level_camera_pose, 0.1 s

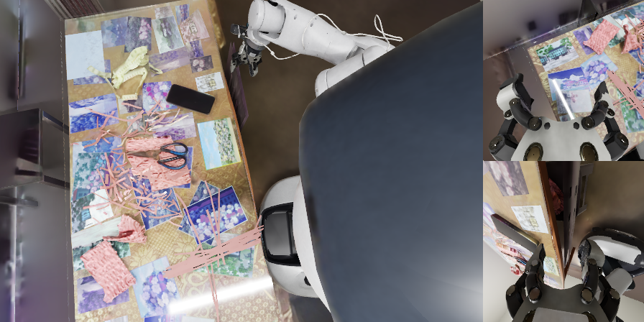R -2 835 591, -33 94 -6, 93 34 17, 71. L -213 694 -355, -79 59 17, 23 2 97, 121. Camera 891, 0 96 28, 100 0 0
R500709398467594494593534517071 L447674161421559517523502597121

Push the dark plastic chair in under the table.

R501700398469595494593531518112
